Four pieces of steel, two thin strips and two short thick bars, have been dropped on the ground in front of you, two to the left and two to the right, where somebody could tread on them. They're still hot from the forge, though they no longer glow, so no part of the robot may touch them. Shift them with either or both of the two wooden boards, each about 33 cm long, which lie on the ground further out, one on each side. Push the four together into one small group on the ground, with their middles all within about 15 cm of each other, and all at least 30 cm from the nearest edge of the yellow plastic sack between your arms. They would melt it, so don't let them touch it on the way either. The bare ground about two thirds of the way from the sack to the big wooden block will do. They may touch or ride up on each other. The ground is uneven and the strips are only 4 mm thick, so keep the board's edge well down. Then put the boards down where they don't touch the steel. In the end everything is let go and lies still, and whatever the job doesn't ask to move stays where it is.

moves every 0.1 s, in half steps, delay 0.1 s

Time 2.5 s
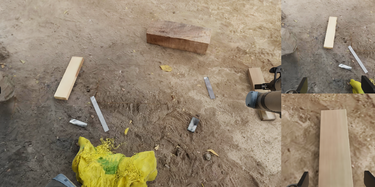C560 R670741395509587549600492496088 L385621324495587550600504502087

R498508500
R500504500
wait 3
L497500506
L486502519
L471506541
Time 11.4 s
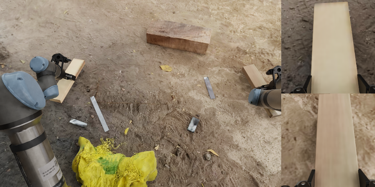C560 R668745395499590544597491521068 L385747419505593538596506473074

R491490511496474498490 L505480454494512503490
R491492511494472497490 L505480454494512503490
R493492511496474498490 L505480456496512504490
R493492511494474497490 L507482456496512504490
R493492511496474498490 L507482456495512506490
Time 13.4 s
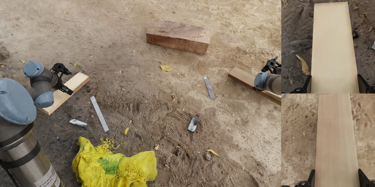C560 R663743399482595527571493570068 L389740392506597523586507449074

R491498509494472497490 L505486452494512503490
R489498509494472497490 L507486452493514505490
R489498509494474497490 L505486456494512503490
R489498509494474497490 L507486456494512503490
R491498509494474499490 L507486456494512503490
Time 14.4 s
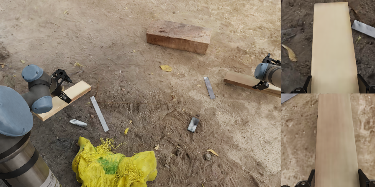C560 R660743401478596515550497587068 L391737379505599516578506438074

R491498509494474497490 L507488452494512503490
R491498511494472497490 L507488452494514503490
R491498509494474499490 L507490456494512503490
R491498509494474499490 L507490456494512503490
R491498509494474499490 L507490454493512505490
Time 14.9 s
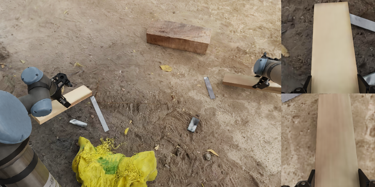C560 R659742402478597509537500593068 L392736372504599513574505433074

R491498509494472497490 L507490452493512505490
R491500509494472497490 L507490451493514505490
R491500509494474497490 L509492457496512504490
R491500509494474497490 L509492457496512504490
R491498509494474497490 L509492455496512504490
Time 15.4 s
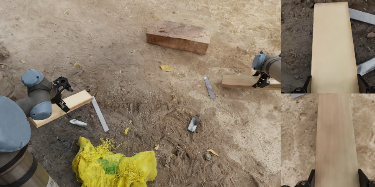C560 R657742403478597503524502597068 L393735365503600509569505428074

R491498509494474497490 L509492453494514503490
R491498509494472497490 L509490451494514503490
R491500509494474497490 L507492456494512503490
R493500507496482500490 L507492456494512503490
R495500506498488500490 L507492458496512504490
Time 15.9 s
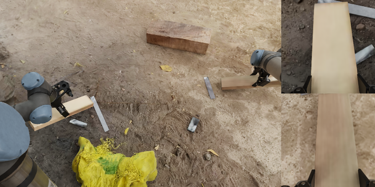C560 R656742404479598497511505599068 L395734358502600506564503424074

R498500504498494500490 L507492458496512504490
L506492460496510504490
L506494464496510504490
L506494466496508504490
L505494472496508504490
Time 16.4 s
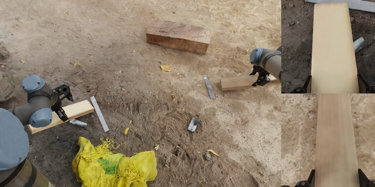C560 R656742404479598496508506599068 L395734353500600503560502420074

L505494474498506504490
L505494476498506502490
L504496478498506502490
L504496480498506502490
L504496482498506502490
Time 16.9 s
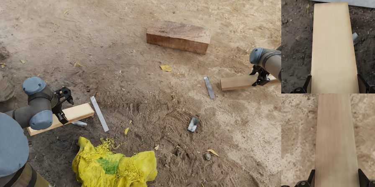C560 R656742405479598496508506599068 L396733349499600501558502418074

L504496482
L504496484
L503496486498504502490
L503496486
L503496488
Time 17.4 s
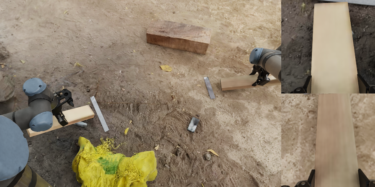C560 R656742405479598496508506599068 L396733347499600500556501417074

L503496488
L501496490498504502490
L501496490
L501496490
L501496490
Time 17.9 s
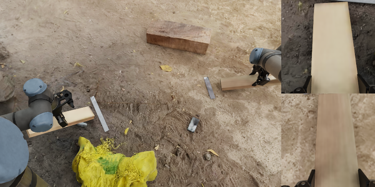C560 R656742405479598496508506599068 L397733346498600499555500416074

L503496490
L503496490500502500490
L503496490
L503496490500504500490
L501498492
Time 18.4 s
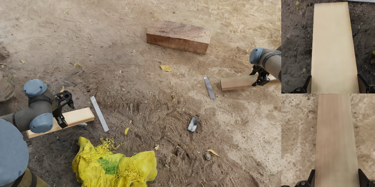C560 R656742405479598496508506599068 L397733344498600499554500416074

L501498494
L500498496
L500498496
hold
hold
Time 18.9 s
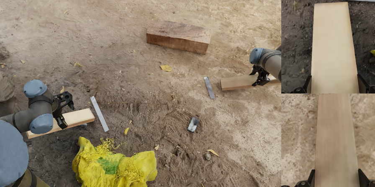C560 R656742405479598496508506599068 L397732343498600499553500415074

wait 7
R490500501501500494490 L500508502
R478500502499500488490 L500518500
R470500503500500484490 L500524500
R461500504498498480490 L500532498
R457500503499498476490 L500536498
R457500503499498476490 L500536498
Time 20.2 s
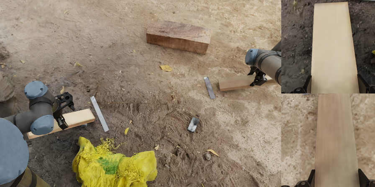C560 R652742405486599495508506599068 L397735344498600499553501415074

R456502501500500482490 L510530503
R454504501499502488490 L519524506500496500490
R452506499501504494490 L531520507
R452506497500506496490 L539516510500492500490
R452506497 L541514510502492500490
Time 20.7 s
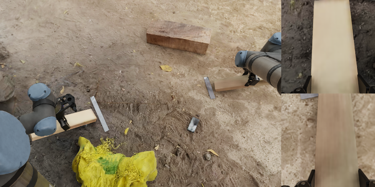C560 R646743405493600495509506599068 L399738344498600499554501416074

R452506497 L543514513502492500490
R450506497502506498490 L543512513502492500490
R458506495 L537510512502492500490
R458506493502506500490 L537508510500490500490
R458504493502508500490 L537506508500488502490
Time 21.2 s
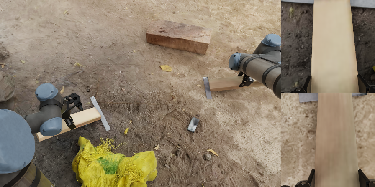C560 R638744404494600495513505599067 L405740346498600500558502418074

R457504491502510500490 L540506506500486502490
R453506491502512500490 L542506505500484502490
R451506491502512500490 L542506503500484504490
R451506489502512500490 L542506503500484504490
R451506489500512500490 L542504503500484504490
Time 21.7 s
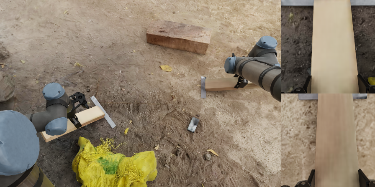C560 R632745403494600497518505598067 L411741346496600500564502423074

R457504489500512500490 L538504502500484502490
R456504493500512500490 L540504506500484502490
R456504495502512500490 L541502510498484504490
R454506497502510500490 L543502513498484504490
R452506497502510500490 L545502515497484506490
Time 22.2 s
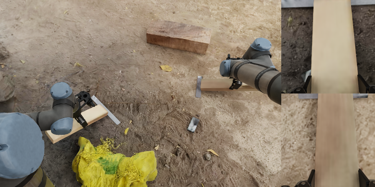C560 R625745402494600497524504597067 L417741347495600500570503429074

R450506497502510500490 L547502515497484506490
R450506497500510500490 L546502517497484506490
R448506496500510500490 L548502517498484504490
R454504497500510500490 L543502515498486504490
R456504499502510500490 L540502518498486504490
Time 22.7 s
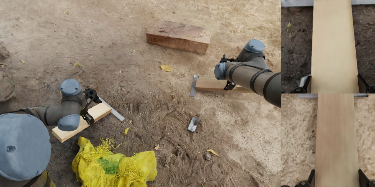C560 R618746401494600498529504596067 L423741350492600498576505435074

R456504501502508500490 L540502520498488504490
R456504501502508500490 L540504524498488502490
R453504503500508500490 L541504527498488502490
R453504503500508500490 L541504529498488502490
R451504505500508498490 L541504529498488502490
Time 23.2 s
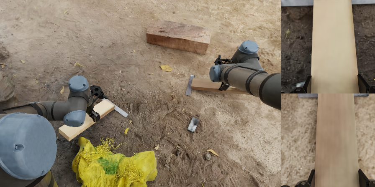C560 R611747401493600498534504594067 L429741353491600497580505440074

R451506503500508498490 L541504529498488502490
R453506503500508498490 L541504527498490502490
R455508505500508500490 L539506530498492502490
R455508505500506500490 L537508532500494502490
R455508507500506500490 L534508536500494500490
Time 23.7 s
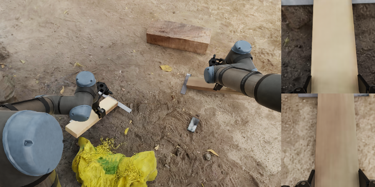C560 R604747402494600499538503593067 L435741358490599495583505444074

R453510509500506500490 L532508536
R453508509500506500490 L532508538500494500490
R453508511502506500490 L532510538
R453508511502506500490 L534510538
R453508511 L532510538500496500490
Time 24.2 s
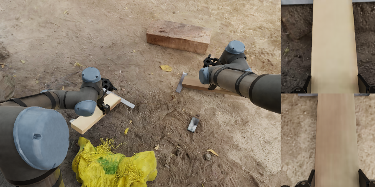C560 R597748403494600500541503591067 L439742363490599495584506446074

R455508511500506500490 L530510539
R454508513 L528510541502500498490
R454508513 L526510543
R454508515500504500490 L526508543
R454508515 L524508543500504498490
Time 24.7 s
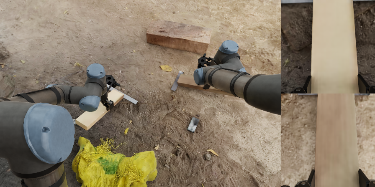C560 R591748405494600500543503590067 L443743369491600496585506447074

R454508515 L524508543
R454508515500504500490 L524510543
R454508513 L524510543500504500490
R456508515 L521510545502506500490
R456508515 L519510544502508500490
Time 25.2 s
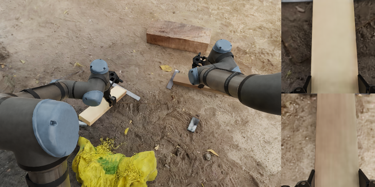C560 R584749407494600500544502590067 L446744376491600497584506446074

R456508517 L519508546502510500490
R456508517500502498490 L517508546500512498490
R456508519 L517508548500512498490
R456506519 L515508548500512498490
R456506519 L517508548500512498490
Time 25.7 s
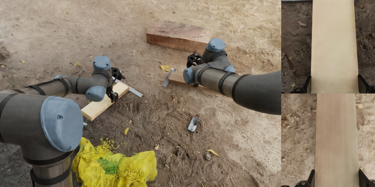C560 R577750410494600501545502589067 L449745383492600498581506441074

R458506518 L515508546500512500490
R458508520 L515508546500514500490
R457508522 L513508546500514500490
R457508522 L513510546500516500490
R455508523 L513510548500518498490
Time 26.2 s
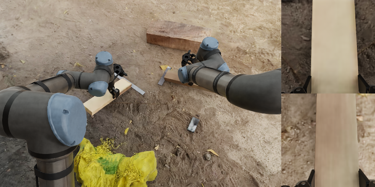C560 R572750412494600501545502589067 L450746390492600499577506437074

R455508523 L513510548500518498490
R455510523 L513508548500518498490
R455510523 L513508548500518498490
R462508520 L510508541500516500490
R462508520498500502490 L510508539500516500490
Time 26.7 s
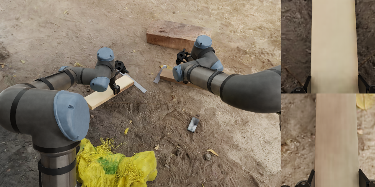C560 R565751416494600501545502589067 L452747397493600500571505430074

R461508522 L512508540500516500490
R459510522498498502490 L512508540500518498490
R457510524 L514508542500518498490
R457510524 L514508542500518498490
R457510526498496500490 L514508542500518498490
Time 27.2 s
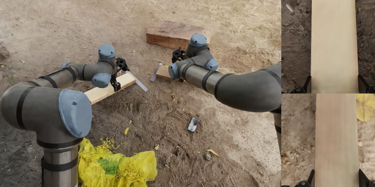C560 R559751420494600500545503589067 L453747404493600501564505424074

R457510526 L514508542500518498490
R461510522 L514508538500516500490
R479474512 L506460523500512500490
R496438502 L495410508500508500490
R502438498 L494412499
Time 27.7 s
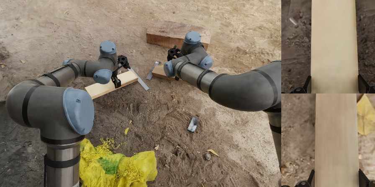C560 R554751423494600499544504590067 L454747409494600502559505419074

R504444498 L494424499
R504464500 L494452499
R502480500 L498476500
R502490500 L500486500
R500494500 L500492500
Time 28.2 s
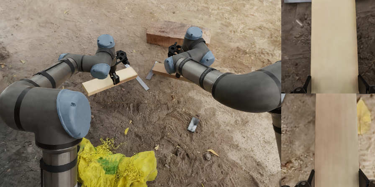C560 R554745422494600499544504590067 L454737409494600502557505418074

L500496500
hold
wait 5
R503500494
R509494477498502500490
R515484451496506498490
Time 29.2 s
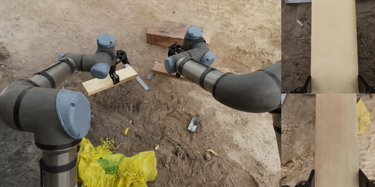C560 R554744422494600499544504590067 L454737409494600502557505418074

R525472418496510496490
R537462383495514493490
R551454347493518489490
R565450312491522487490
R578450279492524485490
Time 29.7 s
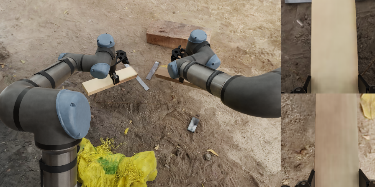C560 R560739406497600496550505587067 L454737409494600502557505418074

R593454253492526483490
R576468303493520487490
R585474290494520485490
R595482275494522485490
R610488248494524483490
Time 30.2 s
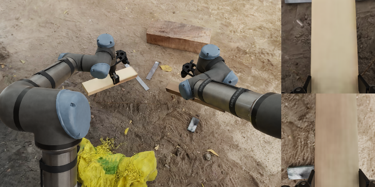C560 R571733376503600492559504581067 L454737409494600502557505418074

R590492299495520487490
R597500289496520485490
R601508288496518485490
R609514278496520485490
R610520281498518486490
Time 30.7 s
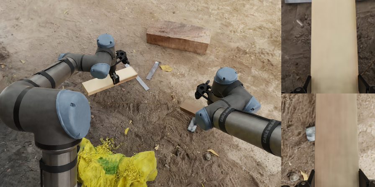C560 R585732343510599489567502574067 L454737409494600502557505418074

R604524298497518488490
R589524333497514488490
R566520376499510492490
R543514420499506494490
R525508454
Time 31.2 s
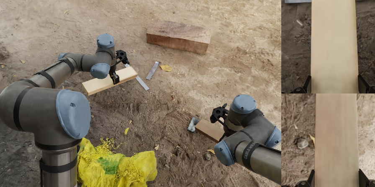C560 R600735314515598486573498568067 L454737409494600502557505418074

R513504477
R507502489
R504502496
hold
hold
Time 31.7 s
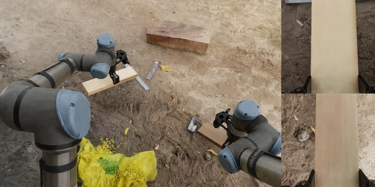C560 R602735311516598486574498567067 L454737409494600502557505418074

hold
L490498497
L465492486500498502490
L425486470498496504490
L377476446497492506490
L332470419497490508490
L293464387497488510490
L267460352495486511490
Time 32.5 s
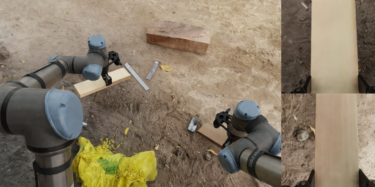C560 R602735311516598486574498567067 L437733402492600501560506420074

L317470373495488510490
L309472347495488511490
L309474316493486511490
L349480349493490509490
L343482316493488511490
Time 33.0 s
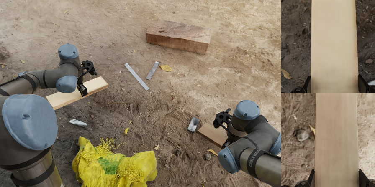C560 R602735311516598486574498567067 L407728380486599498565508424074

L350488289491486511490
L384492326493488509490
L387496301491488509490
L398500286491486509490
L407504267489486509490
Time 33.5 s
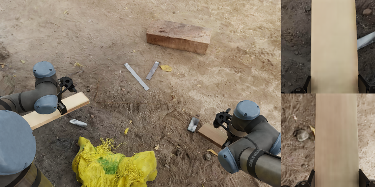C560 R602735311516598486574498567067 L389727355482598494569508428074

L421510264489486507490
L439512280489488507490
L460514315491490505490
L475512360494492503490
L488510408496494502490
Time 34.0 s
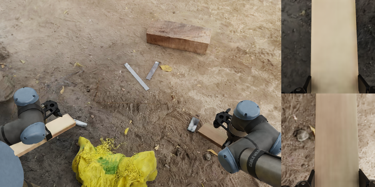C560 R602735311516598486574498567067 L377728320478597487573507433074

L494506445
L497504472
L500502484
L499502492
L501502494
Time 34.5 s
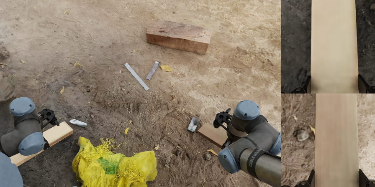C560 R602735311516598486574498567067 L376728314478597486575507434074

L500502496
L500502496
hold
R500512500 L500512498
R500524500 L500520498
R500536500 L498530500
R500544496 L498536500
R500548496 L498538500
R500542496 L498534500
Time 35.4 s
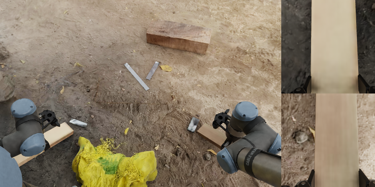C560 R602739311516598486574498567067 L376731314478597486575507434074

R496532504 L507528509
R489522511 L514522518
R482514516 L523518525
R478510522 L529516533498502500490
R475506525 L530514535
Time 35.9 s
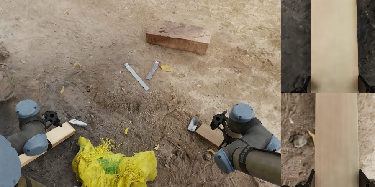C560 R601743312516598486574498567067 L377735315478596486575507434074

R475506525 L532514538
R475506527500502500490 L532514538
R475506525 L532514538
R480504520 L525510529
R478504518500504500490 L525510529
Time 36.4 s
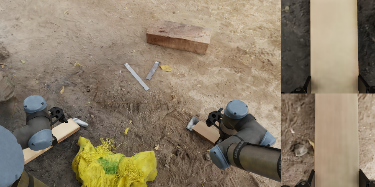C560 R597744316516598486574498567067 L382737321478596485574507433074

R476504516500506500490 L525510531498502498490
R472504515498508500490 L529512533
R470506517498508500490 L530512537
R468506517498510500490 L530514537
R468506517500510500490 L530514539498504498490
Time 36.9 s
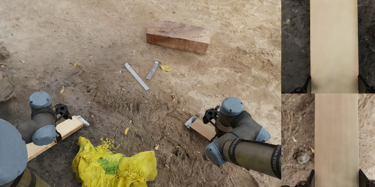C560 R593744319515598485576498564067 L385738326478596485574506433074

R468506517500510500490 L530514539
R468504517500510500490 L532514540
R474504513500508500490 L525510531
R476504514500506500490 L525510529
R476504516500506500490 L527510529498502500490
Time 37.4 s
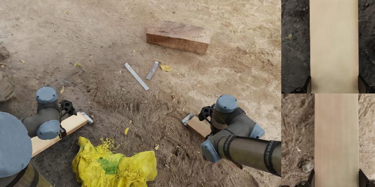C560 R588745321514598485579498561067 L389740331479597485573505431074

R474504517498506500490 L529512533
R472504519498508500490 L530512535498504500490
R470504521498508500490 L532512538
R470506521500508500490 L532512538
R470506521500508500490 L532512538500504498490
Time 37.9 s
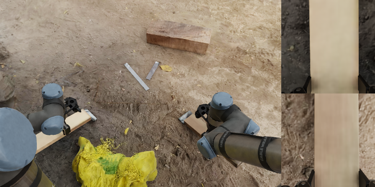C560 R584745324514598484582498558067 L393741337478596484572505430074

R470506521500508500490 L532514538
R476504516500506500490 L527510529
R478504518 L527510529498502500490
R478504520500506500490 L529508529
R478504522500506500490 L531506532498504502490
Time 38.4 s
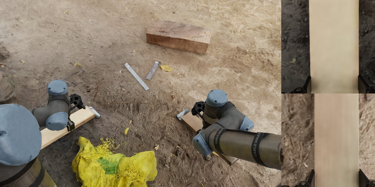C560 R580746327513598484584498555067 L397743342479597485571504429074

R475504523498506500490 L533506534
R473506523498506500490 L532504536498504504490
R473506525498506500490 L534504536
R473506525500506500490 L534506536496502504490
R473506525500506500490 L534506536
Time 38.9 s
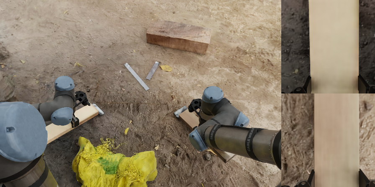C560 R576746331512598483585498552067 L402743347477596484569505428074

R473506525500506500490 L534504536496502504490
R475506527 L534502536495504506490
R475506527500506500490 L536500536495504506490
R477506528 L536498536493504507490
R477506528 L537498534493502507490
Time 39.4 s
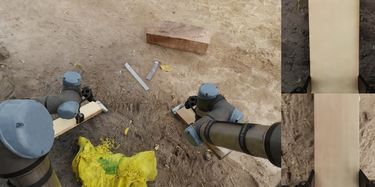C560 R572747335512598483587498550067 L407743352475595483568505427074

R477506528500504500490 L537498534493502507490
R477506528 L537498534493502505490
R477506528498504500490 L537496534495502506490
R482504522 L527498527496502504490
R483504522 L527498527495502506490
